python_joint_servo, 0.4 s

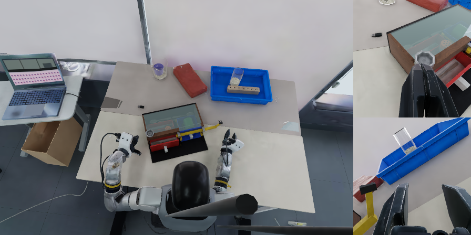R joints -13 2 -16 2 26 3 -5, 378 -227 77, 96 -26 -4, -25 -83 -49, 34. L joints 0 50 47 -36 -55 73 -26, 277 243 176, 85 -32 -41, -33 -94 4, 0. Camera -101 41 1093, 48 2 -88, 7 -100 1
right.servo_j([-0.222, 0.027, -0.282, 0.029, 0.454, 0.055, -0.094])
right.gripper.move(0.034)
left.servo_j([0.001, 0.871, 0.825, -0.632, -0.968, 1.272, -0.455])
left.gripper.move(0.000)

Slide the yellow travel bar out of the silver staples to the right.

right.servo_j([-0.200, 0.068, -0.230, 0.000, 0.546, 0.024, -0.127])
left.servo_j([0.033, 0.846, 0.753, -0.712, -1.020, 1.247, -0.425])
